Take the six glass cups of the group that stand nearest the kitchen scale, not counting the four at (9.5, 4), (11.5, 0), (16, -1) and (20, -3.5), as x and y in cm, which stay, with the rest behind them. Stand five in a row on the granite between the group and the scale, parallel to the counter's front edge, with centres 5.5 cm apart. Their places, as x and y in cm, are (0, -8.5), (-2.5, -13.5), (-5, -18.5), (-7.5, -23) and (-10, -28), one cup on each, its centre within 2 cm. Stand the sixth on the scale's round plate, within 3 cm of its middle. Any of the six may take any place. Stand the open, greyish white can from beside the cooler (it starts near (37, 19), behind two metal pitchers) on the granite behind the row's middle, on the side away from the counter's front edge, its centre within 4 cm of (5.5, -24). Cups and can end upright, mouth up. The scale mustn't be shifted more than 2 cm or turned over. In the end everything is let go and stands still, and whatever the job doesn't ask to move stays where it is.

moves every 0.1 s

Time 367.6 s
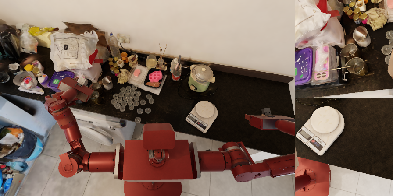C561 R625686324498583555600502500074e677674286 L410684373499563578585541468074e370688347

R492503503500498500481
R485507506499496501481 L501498499
R473513510499493500494 L501498499
R463517514499491500500
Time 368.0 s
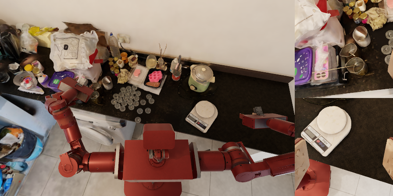C561 R616690328494583555600501508056e676672289 L410684373499563578585541468074e370688347

R454521518499489500500
R449525520498488500500
R448527520498487499500e485482519
R448527520498487499500e482481521
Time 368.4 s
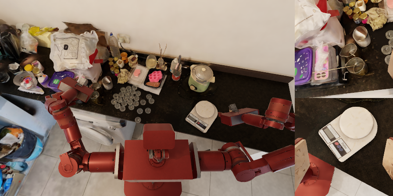C561 R594701336486585551596500527056e670665298 L410684373499563578585541468074e370688347

R449528520498487499500
R449529520498487499500
R449529519498487499500
R449530519498487499500e469487536
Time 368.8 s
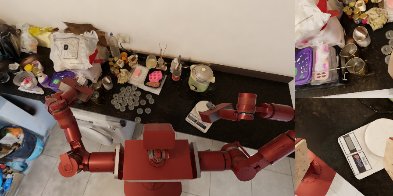C561 R572713344478586546589499546056e658659314 L410684373499563578585541468074e370688347

R449531520498487500500e466490535
R450531520499488500500
R450532519499488499500
R450532519498487499500
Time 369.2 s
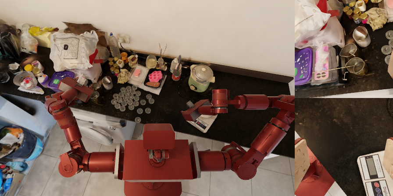C561 R550727352471587540578498562056e642658330 L410684373499563578585541468074e370688347

R451533520498487499500
R452534520498488499500
R452535519498488499500
R452535519498487499500e459523529
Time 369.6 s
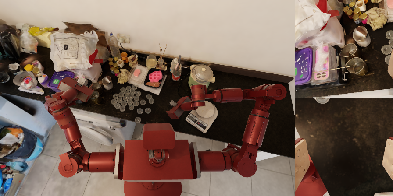C561 R529741360465588531564498577056e624667346 L410684373499563578585541468074e370688347

R452536519498487499500e460526526
R453536520498488499500
R454537519498488499500
R454537519498489499500
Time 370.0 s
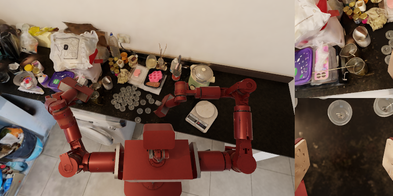C561 R508757367462590522547499588056e607680355 L410684373499563578585541468074e370688347

R459534517498490499500
R464530515498491500500
R475522512499494500500
R483515509499496500500
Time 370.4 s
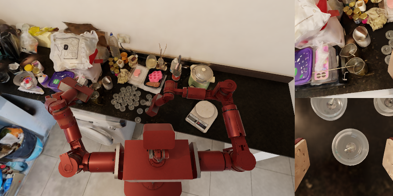C561 R495768372460591515535500594056e595692358 L410684373499563578585541468074e370688347

R492507506
R499502503
R502500503
R502500504
R502499504
R501499502
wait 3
R502505502
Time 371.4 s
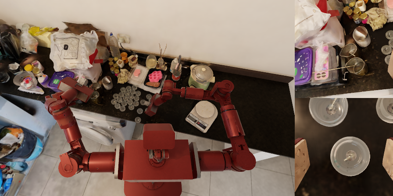C561 R493769373460591514534500594056e593695358 L410684373499563578585541468074e370688347

R503511504
R502516503
R501518501
R501516500
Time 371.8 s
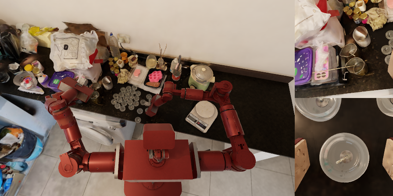C561 R494775374460590514534500594056e594698359 L410684373499563578585541468074e370688347

R501514500
R500508500
R500504500
hold
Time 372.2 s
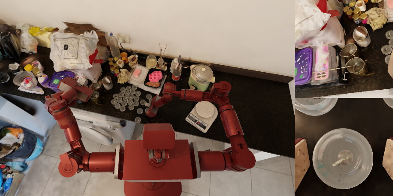C561 R494778374460590514534500594056e594700359 L410684373499563578585541468074e370688347

hold
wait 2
R500500500500501499474
R500500500500501499474
R500496500500500500491
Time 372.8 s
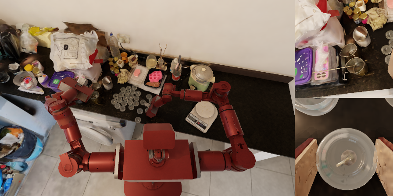C561 R494778374460591514535500594040e593699359 L410684373499563578585541468074e370688347

R500492500500500500491
R500485500500500500491
R500479500
R501479498
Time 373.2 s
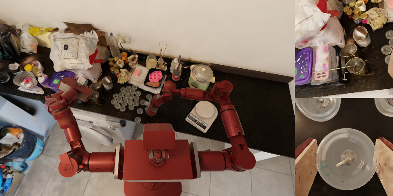C561 R494772374460591514534500594040e594696359 L410684373499563578585541468074e370688347

R503480495
R506487491
R508493488
R508499486
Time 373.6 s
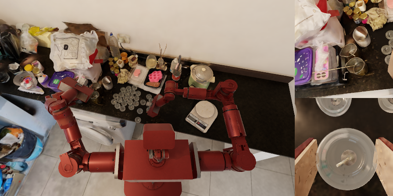C561 R497767369460591514534501594040e596692358 L410684373499563578585541468074e370688347

R508502487
R506511490
R505520493
R503523496
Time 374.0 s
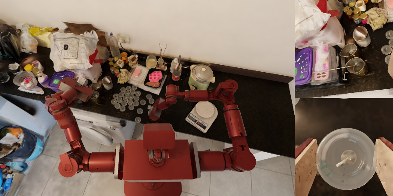C561 R499773366460591514534500594040e598693359 L410684373499563578585541468074e370688347

R501522499
R500515500
R500509500
R500504500
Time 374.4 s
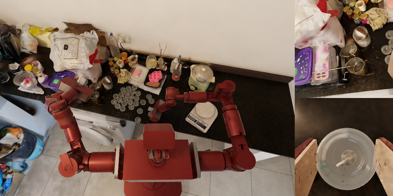C561 R499778366460591514534500594040e598696359 L410684373499563578585541468074e370688347

hold
hold
hold
hold
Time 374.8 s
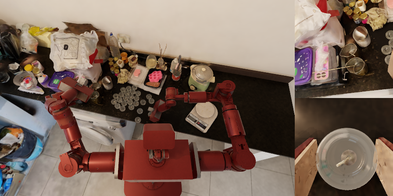C561 R499778365460591514534500594040e598696359 L410684373499563578585541468074e370688347

hold
R500500500501500500517
R500500500501500500517
R500495500500500500507
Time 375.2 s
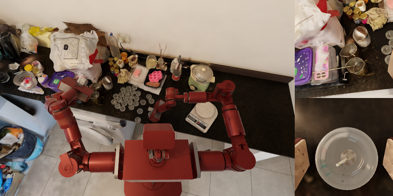C561 R500779365460591515535500594057e598696359 L410684373499563578585541468074e370688347

R500491500
R500485500
R500479500
R493479498
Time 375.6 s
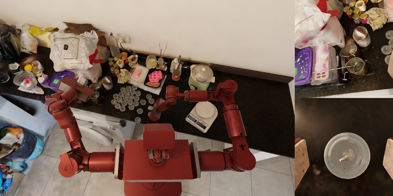C561 R499772365461591515535500594057e597693358 L410684373499563578585541468074e370688347

R485482495
R473489489
R465494485
R462499483
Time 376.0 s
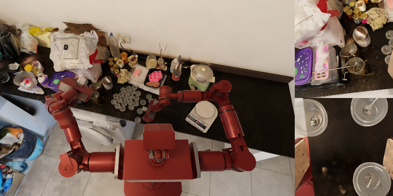C561 R488768361461591515535500594057e587691357 L410684373499563578585541468074e370688347

R462502483
R471509487
R480516491
R490519495e489521500
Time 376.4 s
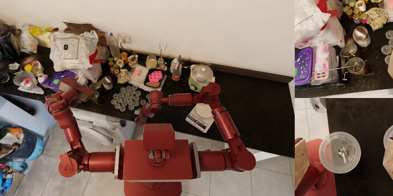C561 R477772356460591515535500594057e576694355 L410684373499563578585541468074e370688347

R498520498e497523502
R500517499
R500513500
R500508500
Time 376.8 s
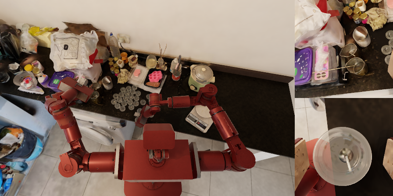C561 R476778356460591515535500594057e575700355 L410684373499563578585541468074e370688347

R500505500
R500502500e500508501
Re500507501
hold
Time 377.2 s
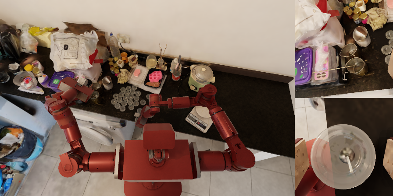C561 R476779355460591515535500594057e575702356 L410684373499563578585541468074e370688347

hold
hold
R500500500500500500473
R500500500500500500473
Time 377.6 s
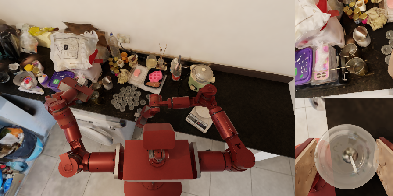C561 R476779355460591515535500594041e575702356 L410684373499563578585541468074e370688347

R499496500500500500490
R500492500500500500490
R500485500500500500490
R500480500e501497500
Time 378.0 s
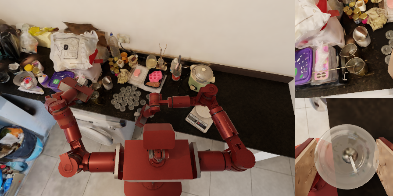C561 R476775355461591515535500594041e576700356 L410684373499563578585541468074e370688347

R511479502e512497503
R523480504
R541486509
R555493511
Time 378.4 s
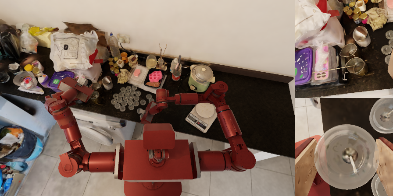C561 R489768357460591514534500594041e588698358 L410684373499563578585541468074e370688347

R561499513
R560502512
R546512509
R532520507
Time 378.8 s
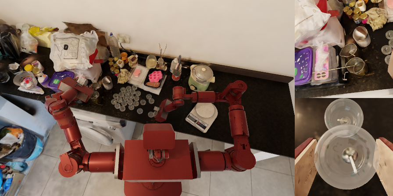C561 R510771362460591515535500594041e609698359 L410684373499563578585541468074e370688347

R516523503
R505522501
R500515499
R500509500
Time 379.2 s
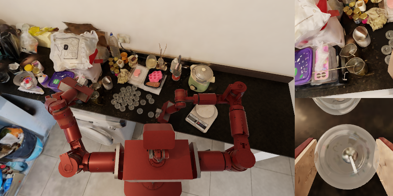C561 R513778362460591515535500594041e612702359 L410684373499563578585541468074e370688347

R500504500
hold
hold
hold
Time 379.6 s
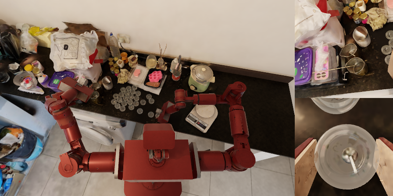C561 R513779363460591515535500594041e612702359 L410684373499563578585541468074e370688347

R500500500500500500517
R500500500500500500517
R500496500500500500506
R500491500
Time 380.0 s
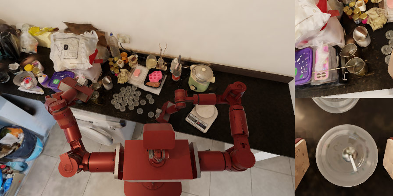C561 R513779362460591515535500594057e612702359 L410684373499563578585541468074e370688347

R500484500
R500479500
R489479504
R479481507500498500500
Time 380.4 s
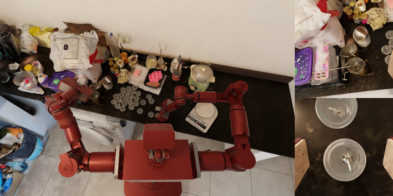C561 R510770364461591515534500594057e609698359 L410684373499563578585541468074e370688347

R462488511500496500500
R449494515500496500500
R444498514500496500500
R444501514500496500500
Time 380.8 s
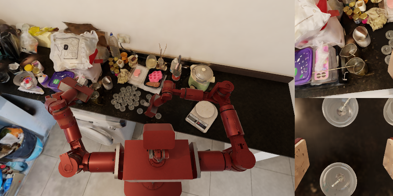C561 R490767371460591513529499596057e591700359 L410684373499563578585541468074e370688347

R457510510
R470517506500498500500
R485519502
R497520500
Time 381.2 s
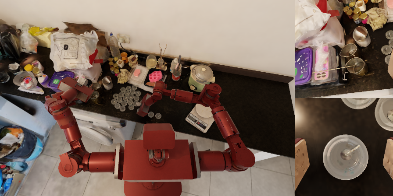C561 R479774373459591512526499596057e579705357 L410684373499563578585541468074e370688347

R500517500
R500513499
R500508499
R500505500e501510500
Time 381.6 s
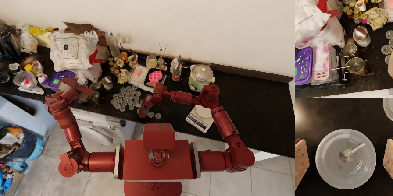C561 R479779373459591512526499596057e579708357 L410684373499563578585541468074e370688347

R500502500e500508500
hold
hold
hold
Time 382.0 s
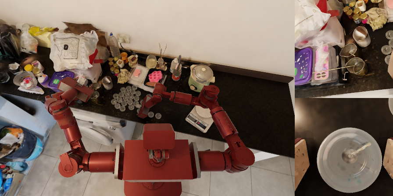C561 R479779372459591512526499597057e579710357 L410684373499563578585541468074e370688347

R500500500500500500473
R500500500500500500473
R500496500500500500490
R500492500500500500490
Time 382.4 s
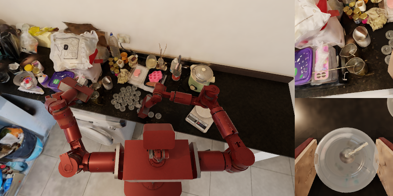C561 R479778372460591512526499597041e580709357 L410684373499563578585541468074e370688347

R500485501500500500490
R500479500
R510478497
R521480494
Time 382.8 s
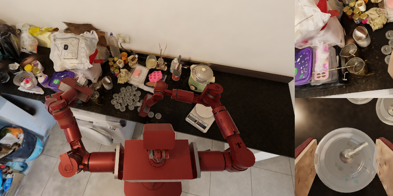C561 R482770371460591511526499597041e584705358 L410684373499563578585541468074e370688347

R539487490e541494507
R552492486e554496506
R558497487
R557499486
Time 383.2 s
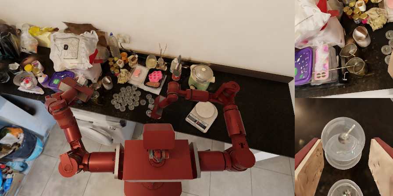C561 R503767365459591512526499597033e604702359 L410684373499563578585541468074e370688347

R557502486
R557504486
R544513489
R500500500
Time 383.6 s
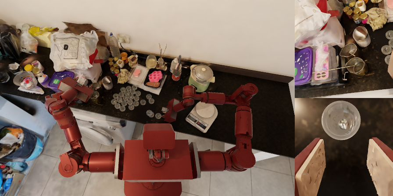C561 R522769361460591512526499596031e623702357 L410684373499563578585541468074e370688347

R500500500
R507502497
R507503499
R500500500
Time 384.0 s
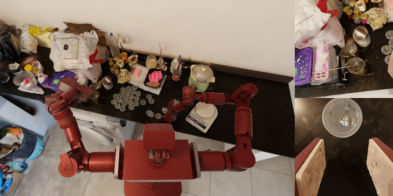C561 R523770361460591512526499596031e622702357 L410684373499563578585541468074e370688347

hold
hold
R487492503500500500527
R475484506500500500527
R456487510500499500506
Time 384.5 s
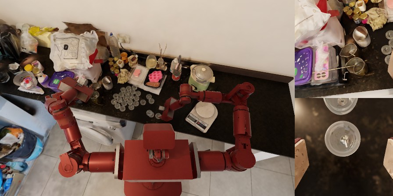C561 R515766363460591512527499596058e616701358 L410684373499563578585541468074e370688347

R441494514
R450502510
R465507506
R483513503
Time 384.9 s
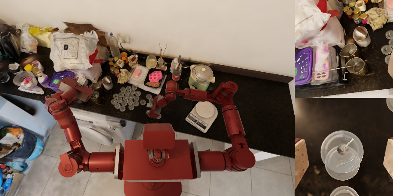C561 R497767367459591512526499597058e598702360 L410684373499563578585541468074e370688347

R495518499
R501517500
R500514500
R500509500
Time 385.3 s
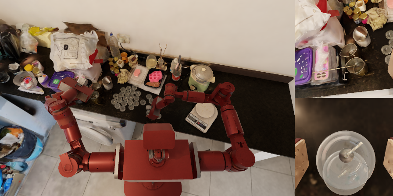C561 R496773367459591511526499597058e597706360 L410684373499563578585541468074e370688347

R500505500
R500502500
hold
hold
hold
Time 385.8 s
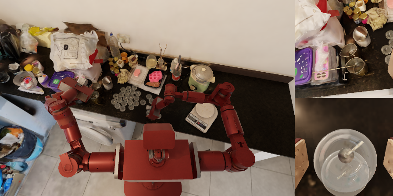C561 R496774367459591511526499597058e597707360 L410684373499563578585541468074e370688347

R500501500500500501473
R500501500500500501473
R500496500500500500491
R500493500500500500491
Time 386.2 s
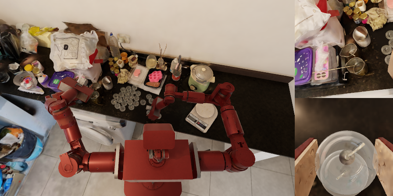C561 R496773367459591511526499597040e597706360 L410684373499563578585541468074e370688347

R500488500500500500491
R500485500
R509487498
R518490496
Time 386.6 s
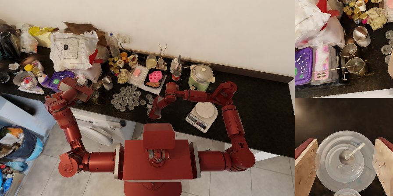C561 R499768366460591511525499597040e600703359 L410684373499563578585541468074e370688347

R533494493
R544497489
R548501489
R548504490
